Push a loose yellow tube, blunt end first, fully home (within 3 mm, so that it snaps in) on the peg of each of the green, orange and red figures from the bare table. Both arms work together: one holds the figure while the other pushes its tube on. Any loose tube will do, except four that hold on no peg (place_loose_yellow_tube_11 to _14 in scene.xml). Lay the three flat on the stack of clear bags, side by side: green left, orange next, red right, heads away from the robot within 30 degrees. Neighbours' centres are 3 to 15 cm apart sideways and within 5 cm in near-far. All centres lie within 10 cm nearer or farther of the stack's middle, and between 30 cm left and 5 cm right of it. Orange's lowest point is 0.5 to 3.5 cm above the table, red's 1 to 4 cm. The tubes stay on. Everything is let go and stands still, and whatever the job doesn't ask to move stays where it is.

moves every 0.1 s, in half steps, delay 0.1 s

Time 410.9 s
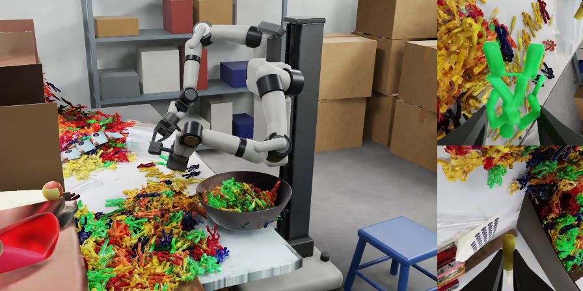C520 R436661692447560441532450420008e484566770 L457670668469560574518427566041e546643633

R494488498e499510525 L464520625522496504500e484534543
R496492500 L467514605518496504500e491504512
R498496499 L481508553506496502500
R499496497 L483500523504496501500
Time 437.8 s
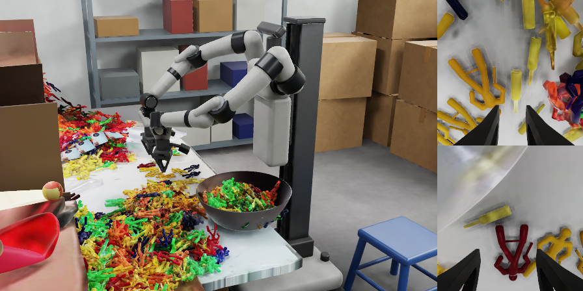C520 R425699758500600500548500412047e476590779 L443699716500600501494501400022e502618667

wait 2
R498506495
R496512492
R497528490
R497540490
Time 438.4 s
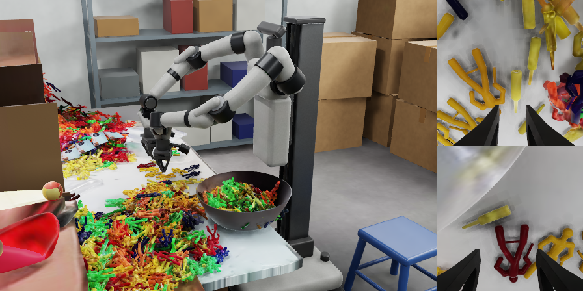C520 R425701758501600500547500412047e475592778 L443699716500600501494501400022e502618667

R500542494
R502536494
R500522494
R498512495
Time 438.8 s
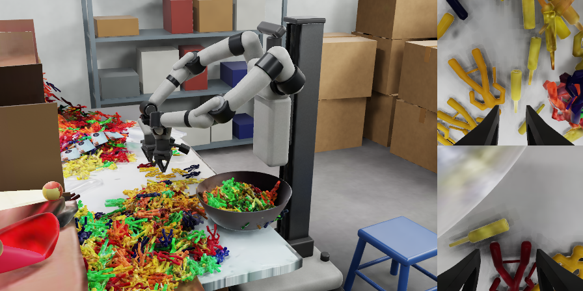C520 R425708758501600501547501412047e474597776 L443699716500600501494501400022e502618667

R498504495
R498502495
R498500495497498501495
R498500495497498501495
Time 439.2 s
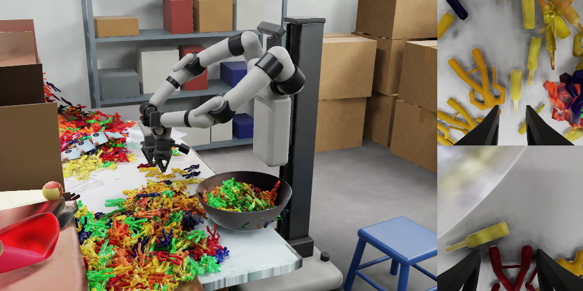C520 R425709758501600501547501412045e474598775 L443699716500600501494501400022e502618667

R500500496498498499490
R500500496498498499490
R500500496498500499490
R501500498498500499490e501504509
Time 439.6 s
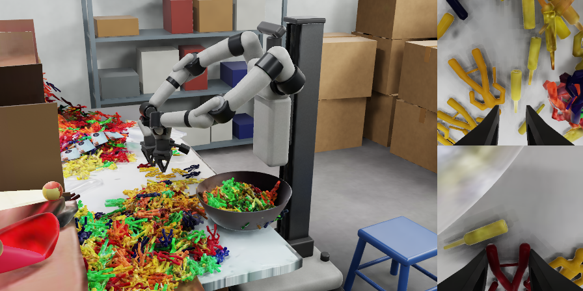C520 R424708757500600500548500412033e474598775 L443699716500600501494501400022e502618667

R501500498498500499490
R504502506500500500495
R505502508503500499495
R501500503500500500495
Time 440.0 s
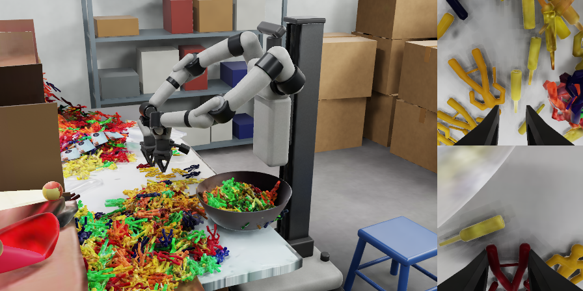C520 R424708757500600499548499412033e474598776 L443699716500600501494501400022e502618667

R500500500500500500505
hold
hold
R497500503
R495500507
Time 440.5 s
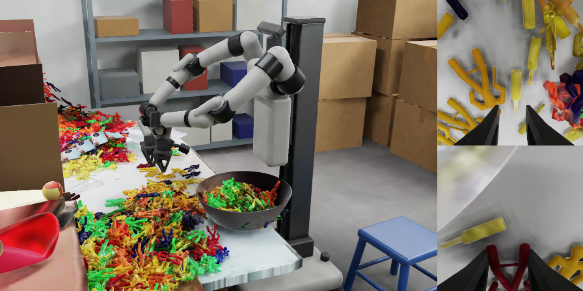C520 R424708757500600499548499412033e474599776 L443699716500600501494501400022e502618667

R489498513
R484498520
R488498515
R494498500
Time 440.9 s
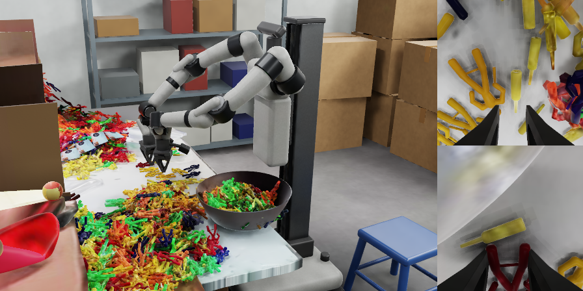C520 R422708761500600501547501412033e474599776 L443699716500600501494501400022e502618667

R498498493
R498498495
R497492497500500500514
R497486497500500500512
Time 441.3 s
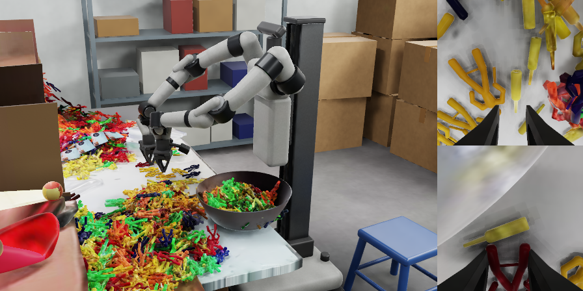C520 R422708761501600500548500412035e474599776 L443699716500600501494501400022e502618667

R492470493499500504519e505484521
R483454487497500509511e507470528
R464454487499500521507
R452462486498502529500
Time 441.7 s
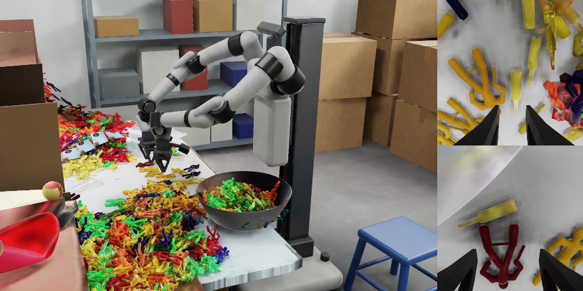C520 R420702758495600499548502412053e475596779 L443699716500600501494501400022e502618667

R459472478497500525500
R472482483498500516500
R484492496499502508500
R492496499
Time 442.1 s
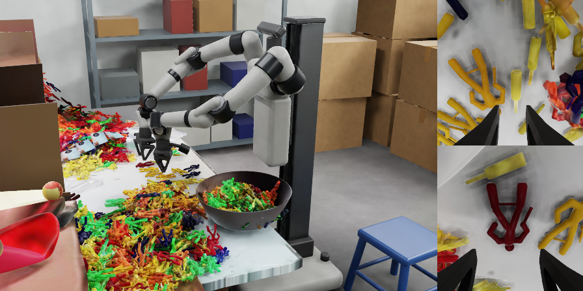C520 R414699755483599498548506413053e476593781 L443699716500600501494501400022e502618667

R496496500
R496496499
R496496499
R496496499
R496496500
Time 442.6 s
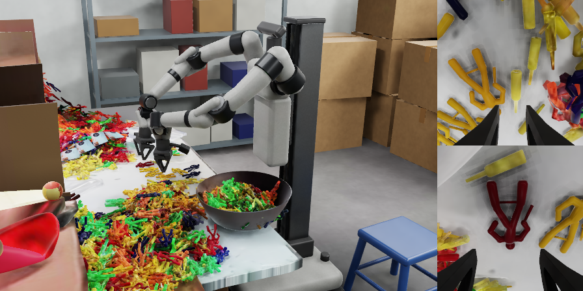C520 R414698755483598498548506412053e476592781 L443699716500600501494501400022e502618667

hold
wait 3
R500508500501500496500 L499508497500498500495
R498516499505500493500 L497514497500498500495
R499532497508498484500 L495530496500498500494
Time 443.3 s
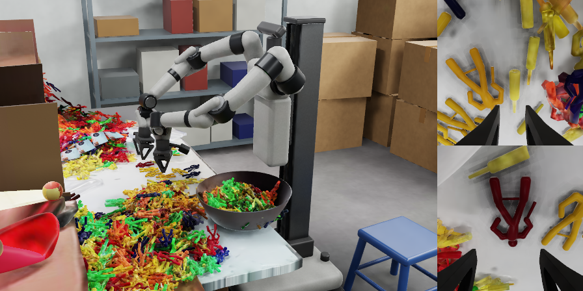C520 R412699757485599500547508412053e475595777 L442701715500600499495499400018e502619668

R505548491511498476500 L496542499
R509550488510498480500 L501542503
R513546483504498482500 L504534506
R511532487502498490500 L502520507
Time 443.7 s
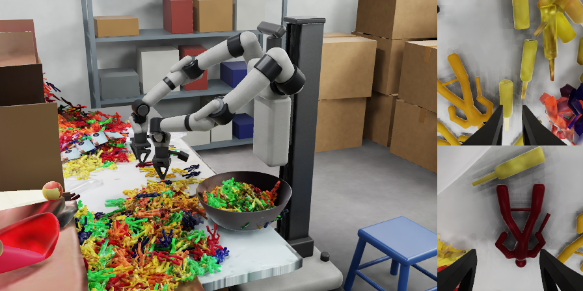C520 R412707756495600506548508413053e472602768 L442708715500600499495499400016e501621671

R508520495 L502512505
R510512497 L501506503
R512512496 L500502504
R510512495500500496495 L500502504502500501495
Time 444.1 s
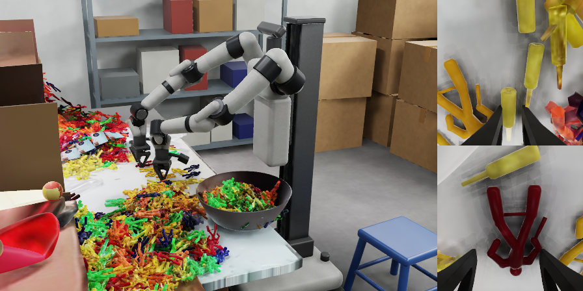C520 R412707756495600506548508413053e472604765 L442709715500600499495499400015e501621672

R510512497500500496495e500512511 L501502503502500501495
R511514498499498497490e500512513 L502502501500500500493
R513512505501498498490 L499502502500500500494
R504502508501502498490 L500502500500500500495
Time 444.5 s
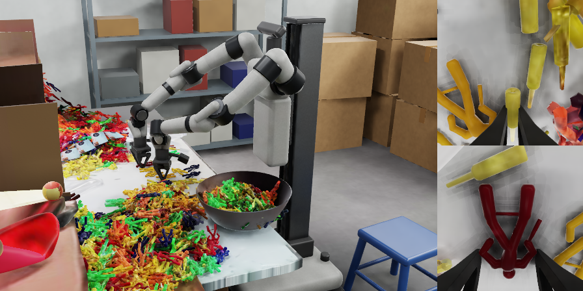C520 R413708754496600504549506413043e472605766 L442709715500600500495500400008e501621672

R501504509503502499493 L500502500500500500495
R500504506503502499495 L502500501500500500495
R500502504503500499495 L502500501500500500495
R502502507502498501505 L500500500500500500505
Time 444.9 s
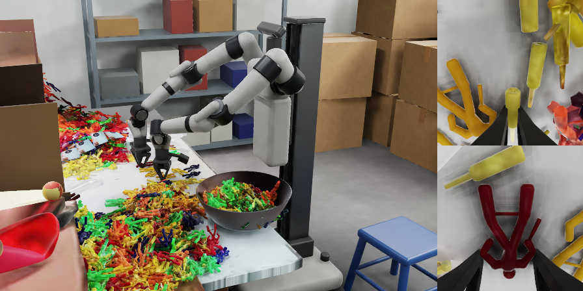C520 R413708754497600505548506412042e472605766 L442709715500600500495500400008e501621672

R502502505
R502502507
R500502504
R500502504
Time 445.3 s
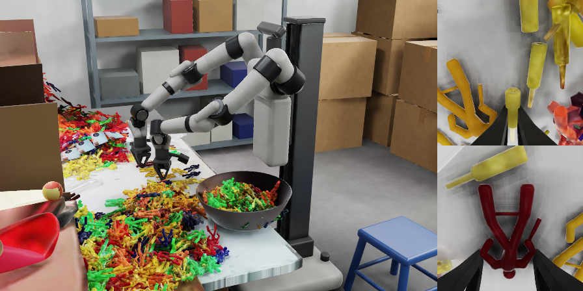C520 R413708754496600505549506413042e472605766 L442709715500600500495500400008e501622672

R501502503
hold
R501494503 L500492500
R500486504 L500484500
R500466504 L499462497500498500500
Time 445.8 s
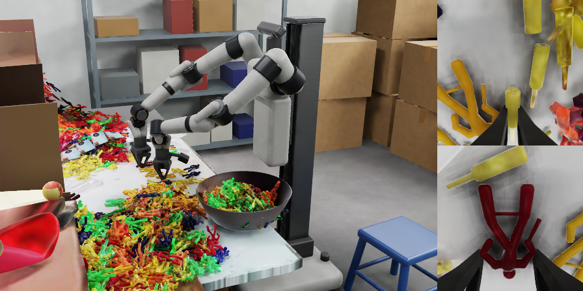C520 R413708755496600506549507413042e472604767 L442708716501600501495501400008e502621671

R500446496 L498444493498496499500
R496430477492502504500 L506430485500482494500
R496428471490502505500 L517430478502468488500
R504444472490502505500 L532440465503446480500e532490420
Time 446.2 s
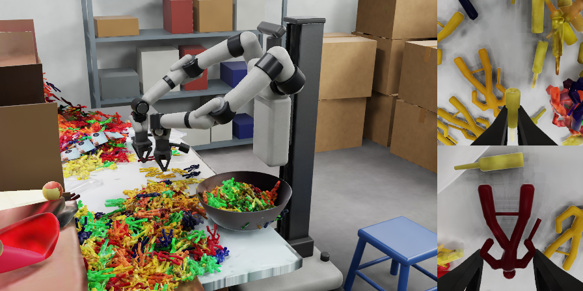C520 R415699754497600504548505412042e473598772 L444695717506600505507505400008e504618662

R509456471491502507500 L542452456505430474500e543494412
R511464464488502508500 L553460454508420467500
R509464459486504508500 L559468449507416464500
R508464460486504508500 L558462453509416465500
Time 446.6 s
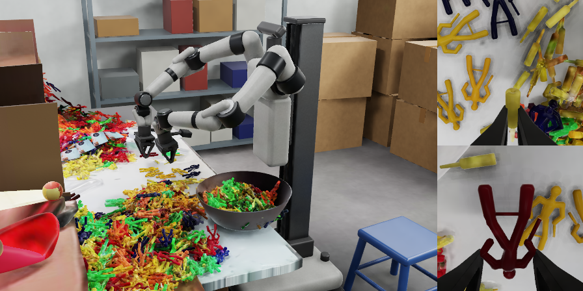C520 R419694749494600499546502411042e475591778 L454686711521596520560504420008e513616646

R508464460486502508500 L557460457511416466500
R510464461486502508500 L556462459511416466500
R510464461486504508500 L555462461511414466500
R510464461486504508500 L543466469511416464500
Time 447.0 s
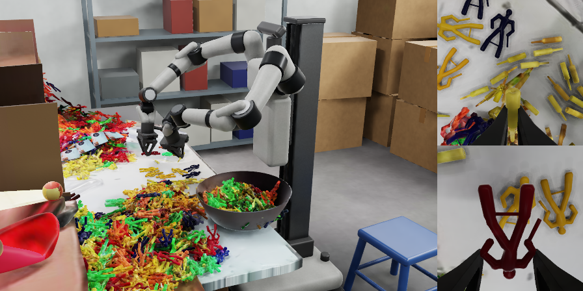C520 R422690743490599492544497410042e477587783 L466678704526587542594488467008e524613633

R510464461486504508500 L532472478515418461500
R512464462488502508500 L505484498519424456500
R513464460489502507500 L493494514524428451500
R513464460487504506500 L468506535530432447500
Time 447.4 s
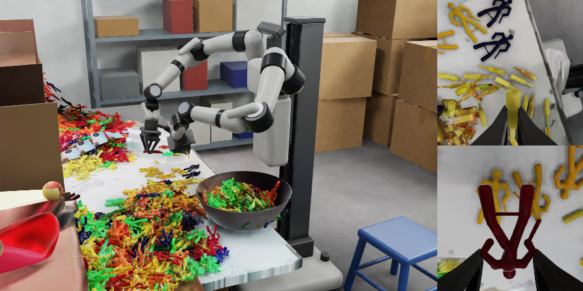C520 R425685736486598485542492410042e480583787 L467673703520570569586454521008e530619631

R511462459486504508500 L457514546535436445500
R514464462486504508500 L449518556536438443500
R515464461486502508500 L452516559538438444500e488620583
R511466464487502506500 L455516562533448452500e494614592
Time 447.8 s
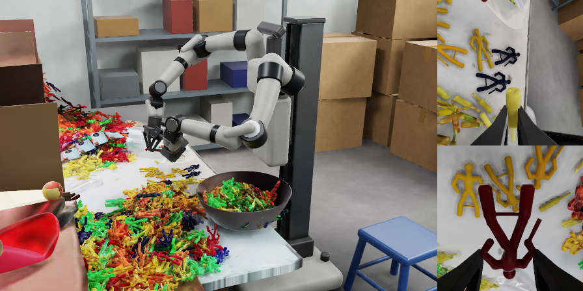C520 R428681731482596479540487409042e482581790 L457675710508548587552424538008e528635640

R510468467489502507500 L465518566528456459500
R505474474492502505500 L476516564521472473500
R506478477494502504500 L482508560516484485500e494536557
R500482483 L488504538507494494500e489502517
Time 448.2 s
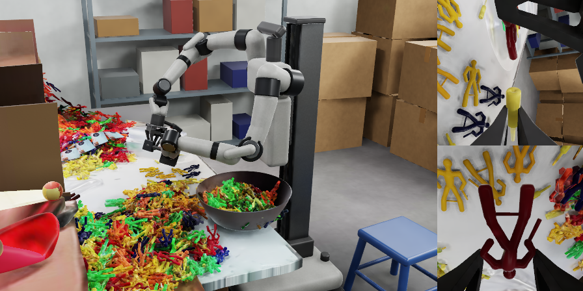C520 R430678728479595475539485409042e484579791 L452679721496534594526410534008e527650655

R501484485 L488502521
R498486489 L494496511
R498488489 L494496504
R500488489 L497498503
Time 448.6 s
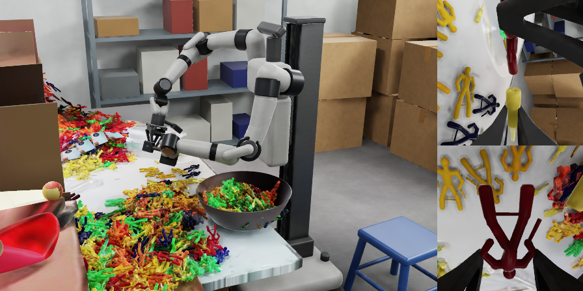C520 R430677727479594475539485409042e484579791 L451680723495534594525409534008e526651657

R498488489 L497496503
R499490491 L497496503
R500494496 L497496503
R500496496 L497498501
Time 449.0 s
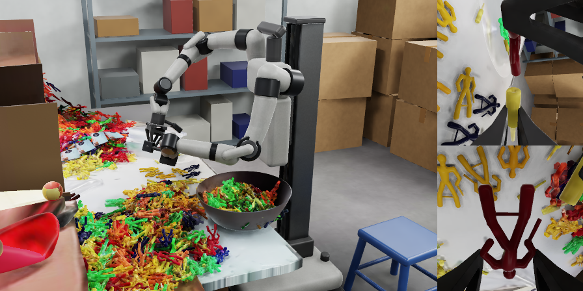C520 R430676726478594474539484409042e484578791 L450680723495534594525409534008e526651657

Le496492492
hold
hold
L500504496
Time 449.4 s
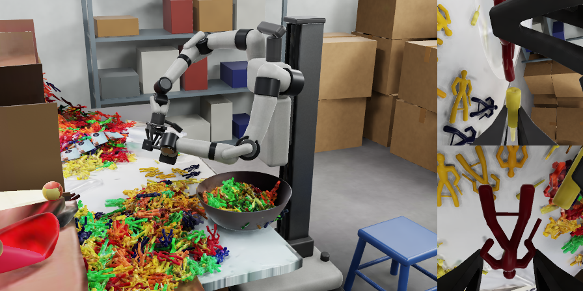C520 R430676726478594474539484409042e484578791 L450679724495534594526410534008e526650656

hold
hold
hold
hold
hold
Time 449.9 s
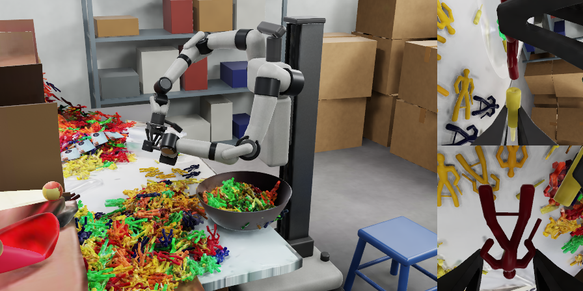C520 R430676726478594474539484409042e484578791 L450679724495534594525410534008e525650656

hold
L499500502
L499500504501500498500
L495502507500500496500
L493502508500502494500e478472490
L488494510e474464484
L482492502
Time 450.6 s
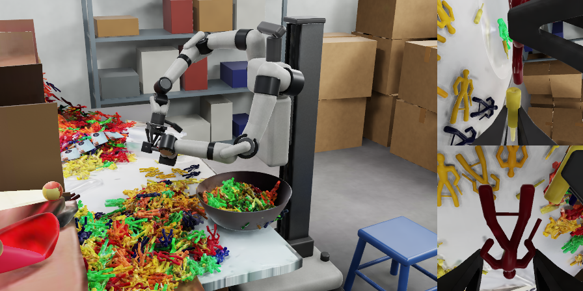C520 R430676726478594474539484409042e484578791 L449681725497535594523409535008e523647656

L481492499
L483492505
L481492506e479470494
L480494501e477468492
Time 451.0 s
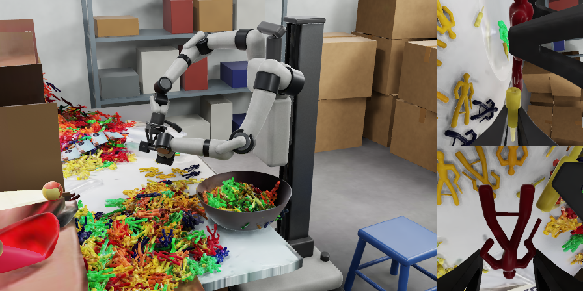C520 R429676727477594474538485409042e484578791 L446680726498534594522409534008e519642655

R507502498 L477490498
R508502495 L477490498
R510502495 L475494499
R508502495 L478498501
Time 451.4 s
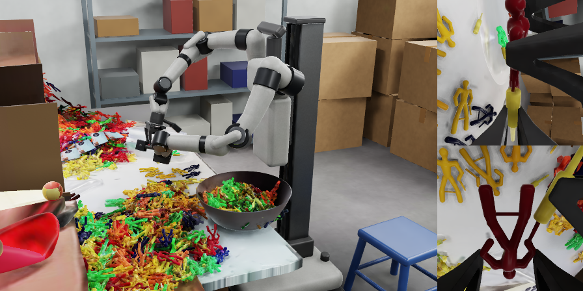C520 R429676727477594474538485409042e484578792 L443678726497534594522409534008e516638654

R506502496 L485498501e485478501
R506502496 L487500501e488478498
R505500498 L494498498
R506500496 L503500499
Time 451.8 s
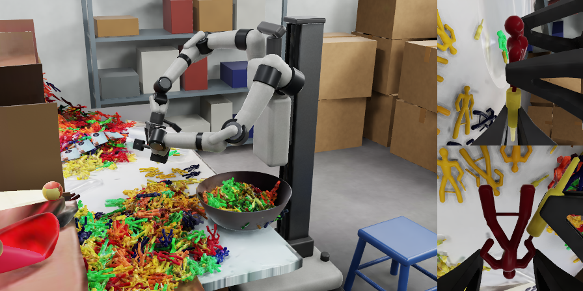C520 R429676727477594474538485409042e484578792 L442678726498534594522409534008e514636654

R506500496 L506502500
R505500498 L507506498
L504504500
hold
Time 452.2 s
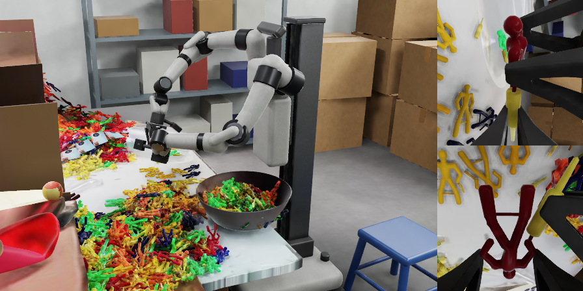C520 R430676726477594474539484409042e484578791 L443678725497534594523409534008e515636654

hold
hold
hold
L500502500498500499516
L500502500498500499516
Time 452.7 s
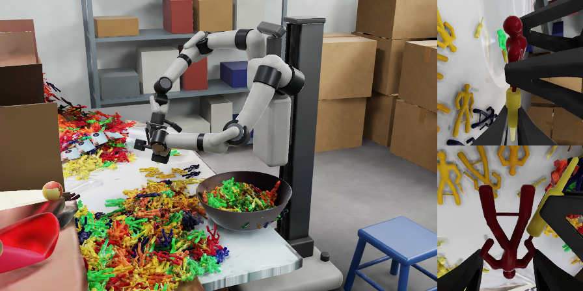C520 R430676726478594474539484409042e484578792 L443679725497535594523409535011e515636654

R499502502 L501498498500500500512
R495502507 L500494494
R494504528503502499500 L503490480
R493506548507502498500 L504482465
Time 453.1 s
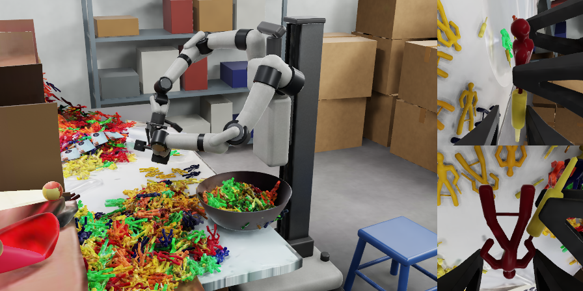C520 R431676726479594473540483410042e485578792 L443679724497536593522409536022e516635652

R488514589512504496500 L506470449e509472463
R484518618516506497500 L510464440e513466454
R481520638518508498500 L515460437
R488520643518508496500 L523460444
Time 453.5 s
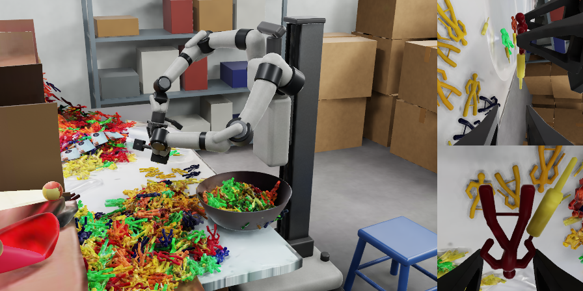C520 R430679744482597481537489408042e487577795 L444673713495535593523409536023e519632645

R487520644519506494500 L523464451
R489522645521506495500 L518472458
R489524645521506495500 L512476473e510470474
R491524644519506494500 L509480486e503470482
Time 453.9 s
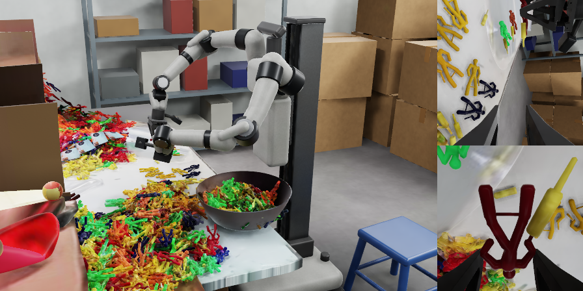C520 R428683770486599494534499406042e489578798 L448668705496535594522409535023e522629639

R491524646519508494500 L503488492
R495522645520508492500 L501492498
R495522641520506492500 L501496503
R492522636519504494500
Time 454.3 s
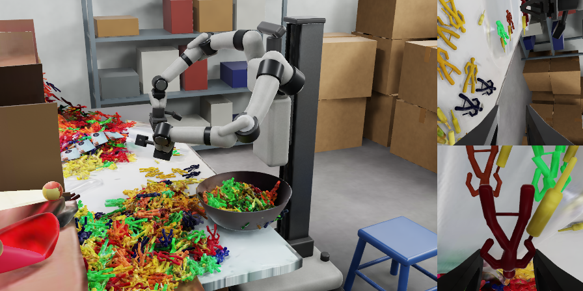C520 R427688802492599508530510405042e488582799 L448667704496536593523409535023e522625637

R494530609515504495500 L501496503e495482496
R497540588512502496500 L501496503e495480496
R497546554510500497500 L499496497
R497548531 L495494496
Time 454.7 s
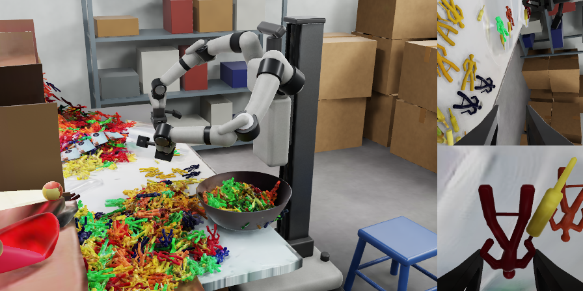C520 R427694817495599516528516405042e485588798 L448667705497535594523409535023e522624637

R497542509e491536501
R496534505e496530505
R502522511
R506514517
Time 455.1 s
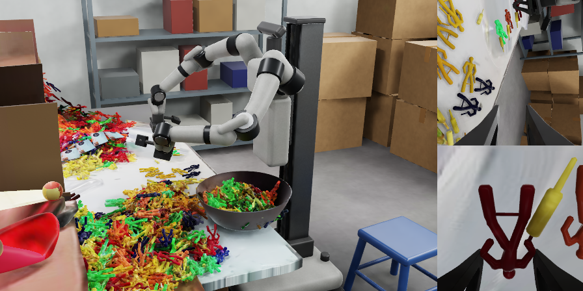C520 R426700816495599514529515405042e484594797 L448666704497535594523409535023e522623637

R501504515504500501514
R496498516504500501513 Le499486497
R496496516504500501509 Le499486497
R496496516
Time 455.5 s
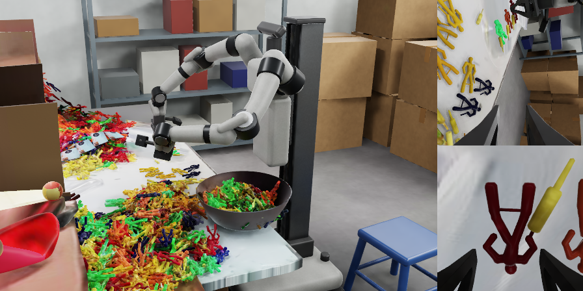C520 R426701817495599515529515405053e484595797 L449667704497535594522409535023e522622637

R497498509
R497498508
R498500506
R498500506
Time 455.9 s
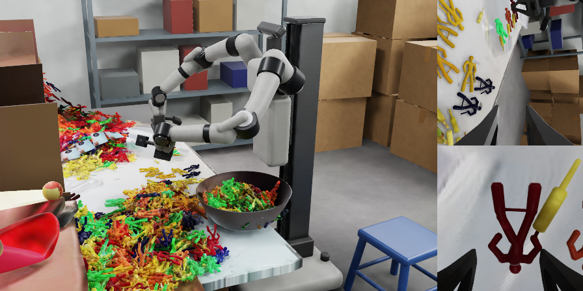C520 R426701817495599515529516406053e484595797 L448667704497535594522409535023e522622637

hold
hold
hold
hold
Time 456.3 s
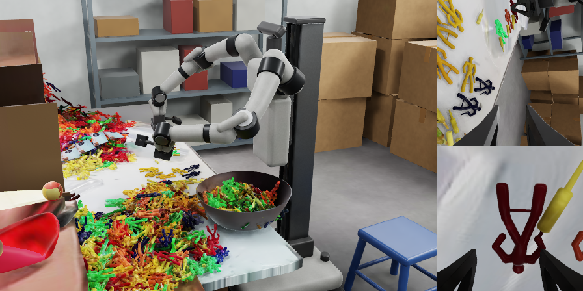C520 R426701818495599516529516406053e484594797 L448667704497535594523409535023e522622637

hold
R500494500
R500486500
R501468496
R503450492
R509430482
R517418472
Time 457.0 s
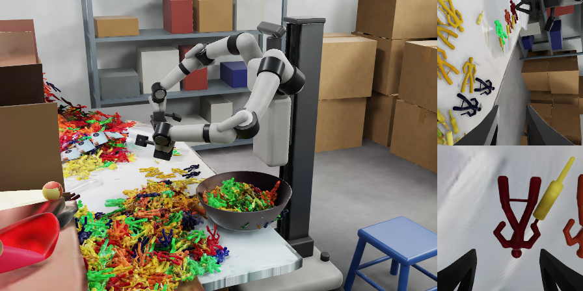C520 R427693816495599516530516406054e487588799 L448667704497535594523409535023e522622637

R524410453
R527406446
R528416447
R526428454
